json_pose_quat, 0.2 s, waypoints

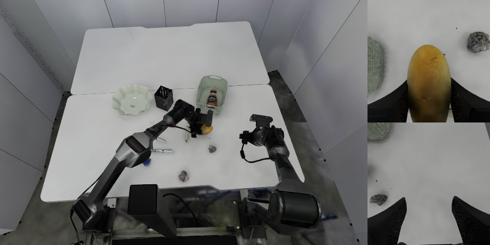R 276 -346 150, 40 -5 -91, -18 -98 -2, 67. L 389 -134 56, 10 -36 -93, -96 20 -18, 50. Camera -124 -49 963, 52 0 -86, -2 -100 -1
{"right": {"position": [0.276, -0.346, 0.150], "rotation": [0.008, 0.974, -0.089, 0.208], "gripper": 0.067}, "left": {"position": [0.389, -0.134, 0.056], "rotation": [0.076, 0.608, -0.770, 0.177], "gripper": 0.050}}

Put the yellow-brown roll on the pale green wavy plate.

{"right": {"rotation": [0.010, 0.975, -0.086, 0.202]}, "left": {"position": [0.389, -0.135, 0.105], "rotation": [0.075, 0.604, -0.768, 0.201], "gripper": 0.044}}
